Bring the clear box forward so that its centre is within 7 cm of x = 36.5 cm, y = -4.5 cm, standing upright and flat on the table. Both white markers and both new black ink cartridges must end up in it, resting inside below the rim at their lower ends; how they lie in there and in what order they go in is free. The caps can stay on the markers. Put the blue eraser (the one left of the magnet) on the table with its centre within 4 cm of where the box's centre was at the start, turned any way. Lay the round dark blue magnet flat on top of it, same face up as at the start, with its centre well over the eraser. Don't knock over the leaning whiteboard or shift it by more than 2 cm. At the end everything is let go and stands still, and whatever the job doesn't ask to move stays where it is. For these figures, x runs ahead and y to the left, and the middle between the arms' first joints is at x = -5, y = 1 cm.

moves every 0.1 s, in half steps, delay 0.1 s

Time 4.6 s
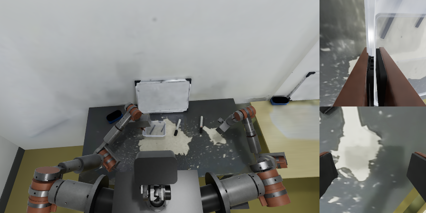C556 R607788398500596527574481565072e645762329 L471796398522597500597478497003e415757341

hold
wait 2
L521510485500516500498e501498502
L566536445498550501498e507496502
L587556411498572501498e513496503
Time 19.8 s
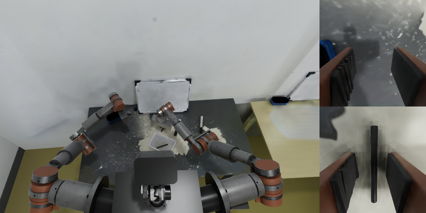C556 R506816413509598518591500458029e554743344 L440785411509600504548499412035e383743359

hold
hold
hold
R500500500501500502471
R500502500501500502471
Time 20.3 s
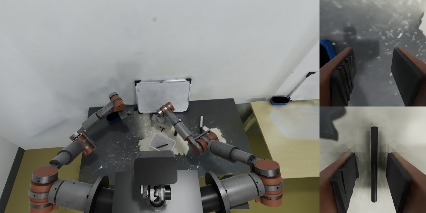C556 R506816413509598519591500458018e554743344 L440785411509600504548499412035e383743359

R500502500500500500493
Re506498508
hold
hold
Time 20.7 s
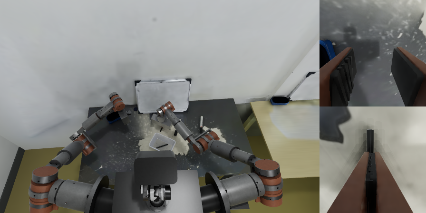C556 R506815414508598519591501458000e554743345 L440785411509600504548499412035e383743359

hold
hold
R502500499500500500529
R502498499500500500529
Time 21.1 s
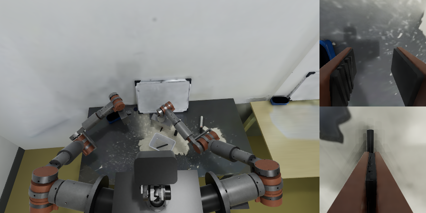C556 R506815414508598519591501458007e555743345 L440785411509600504548499412035e383743359

R500498500500500500513
hold
hold
hold
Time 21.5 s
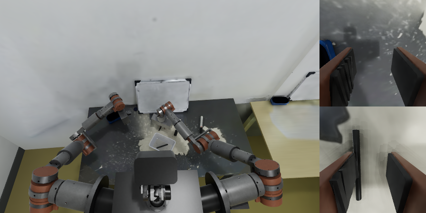C556 R506815414509598519591500458029e555743345 L440785411509600504548499412035e383743359

R496500501
R493500504
R493500504
R494500502
R494500502e507488515
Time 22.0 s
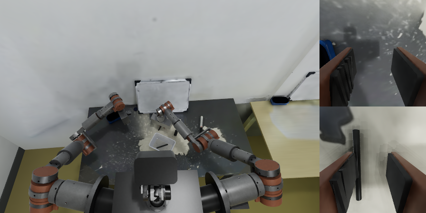C556 R505815414509598519591500458029e554741346 L440785411509600504548499412035e383743359

R494500502e510486518
R498498504
R497498503
R496500501
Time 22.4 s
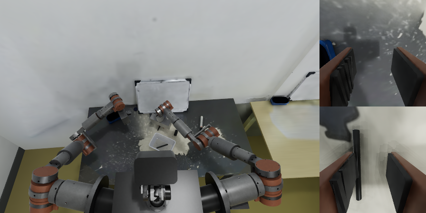C556 R504815414509598519591500458029e554739348 L440785411509600504548499412035e383743359

R494500502
hold
R498500501e507492512
R500504500e509492514
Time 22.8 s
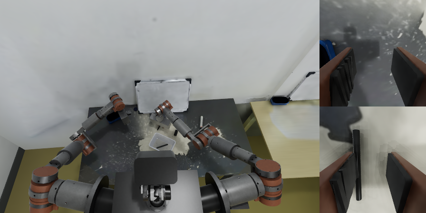C556 R503815415509598519590500457029e554737349 L440785411509600504548499412035e383743359

R503504503
R498504501
R500504500
R500506500
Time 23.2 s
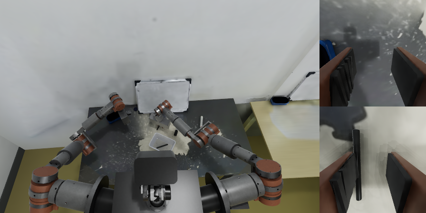C556 R502815415508598519591501458029e554736351 L440785411509600504548499412035e383743359

R500506500
R500500500
R500500500
R503504500
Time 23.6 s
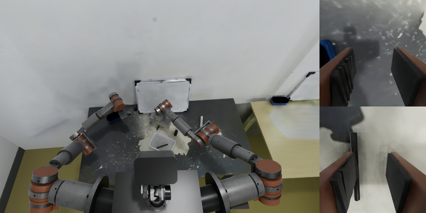C556 R503815415509598518590500457028e554735351 L440785411509600504548499412035e383743359

hold
hold
R497492500
R494486502
R491492505
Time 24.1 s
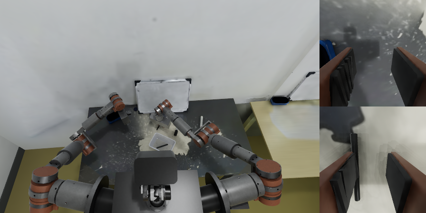C556 R503815415509598519590500457028e554735351 L440785411509600504548499412035e383743359

R490496506
R488496505
R490498503
R491498505
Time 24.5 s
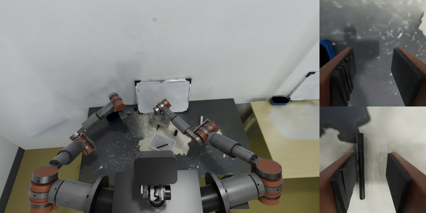C556 R501814416509598518590499457028e552731352 L440785411509600504548499412035e383743359

R491498505e493470511
R493498504
R498500504
R500504500
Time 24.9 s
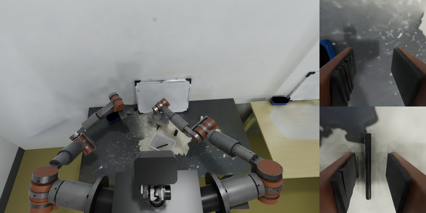C556 R500814417509598518590499457028e550726353 L440785411509600504548499412035e383743359

R500506500
R500504500
R500504500
R500506500
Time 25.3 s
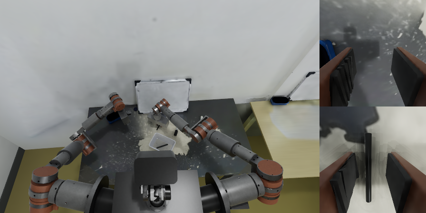C556 R500815417509598518590499457028e549725354 L440785411509600504548499412035e383743359

R499504498
R500502500
R500502500
R498504501
